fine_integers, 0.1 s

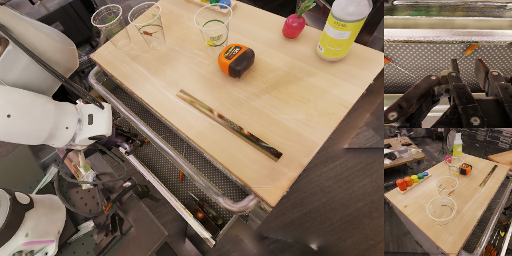R 311 -5 -59, 36 0 -93, -3 100 -1, 27. Camera 320 -372 451, 20 46 -86, 71 -68 -20
31110,-475,-5876,-484,27733,-108,2664

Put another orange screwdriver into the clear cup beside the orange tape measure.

31181,-454,-5911,-476,27712,-78,2735
